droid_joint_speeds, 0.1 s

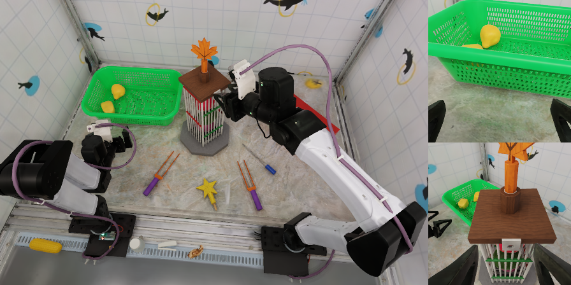R joints 36 70 67 -20 -10 -2, 306 -49 335, 65 67 -37, 71 -70 -2, 50. L joints 3 86 2 67 -5 -4, 317 343 81, 94 16 -29, 18 -98 5, 96. Camera -156 -47 829, 52 2 -85, 8 -100 2

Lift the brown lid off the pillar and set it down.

[0.04, 0.02, -0.01, 0.04, 0.06, 0.02, 0.48, 0.00, 0.00, 0.00, 0.00, 0.00, 0.00, 0.00]
